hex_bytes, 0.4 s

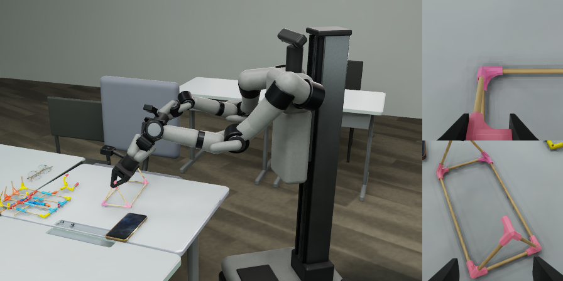R -258 666 1830, -44 50 -74, -86 0 51, 45. L -345 742 1584, -58 81 9, 19 2 98, 24. Base. Camera 832, 0 34 94, 100 0 0

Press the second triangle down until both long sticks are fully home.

8008008008008008007F277883085A7E57D27EF739800800800
